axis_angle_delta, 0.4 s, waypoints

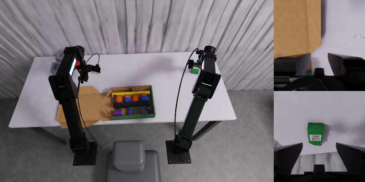R 544 -461 108, 47 -8 -88, 19 98 1, 74. L 446 295 141, 1 0 -100, 100 5 1, 39. Camera -159 -43 1004, 50 1 -87, -1 -100 -2

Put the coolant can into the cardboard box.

right position: 0.8 -1.3 -0.3; rotation: -0.01 0.02 -1.00 3.6; gripper: 7.4
left position: 0.0 0.0 0.0; gripper: 4.0
